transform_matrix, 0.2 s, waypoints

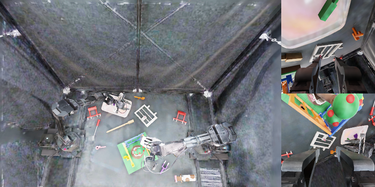R -17 -72 283, 35 24 -91, 25 91 34, 30. L 265 61 75, -6 -79 -61, 85 -36 39, 29. Camera -197 -1 1249, 44 -2 -90, 2 -100 3
right matrix: -0.901 0.251 0.352 -0.017 0.346 0.908 0.237 -0.072 -0.260 0.335 -0.905 0.283; gripper: 0.030
left matrix: 0.526 0.849 -0.055 0.265 0.500 -0.361 -0.788 0.061 -0.688 0.387 -0.614 0.075; gripper: 0.029

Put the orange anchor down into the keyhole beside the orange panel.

right matrix: -0.902 0.259 0.346 -0.018 0.349 0.908 0.231 -0.074 -0.254 0.329 -0.910 0.279; gripper: 0.031
left matrix: 0.353 0.934 -0.046 0.300 0.519 -0.236 -0.821 0.058 -0.778 0.266 -0.569 0.075
